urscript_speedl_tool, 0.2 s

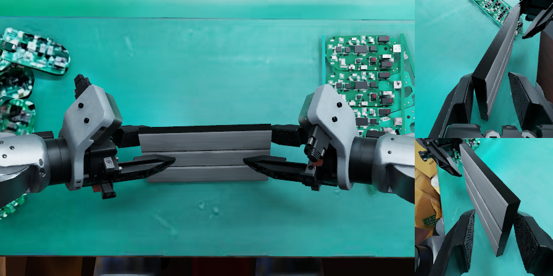R 65 628 25, -89 44 13, 37 52 77, 36. L -45 628 27, 88 46 13, 38 -51 -77, 34. Camera 694, 1 100 6, 100 -1 0

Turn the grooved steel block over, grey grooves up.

speedl(in_tool([0.003, 0.047, 0.029, -0.07, -0.02, 0.67]), a=5) # right
rq_move(125) # right
speedl(in_tool([0.004, -0.048, 0.029, 0.06, -0.05, -0.69]), a=5) # left
rq_move(129) # left
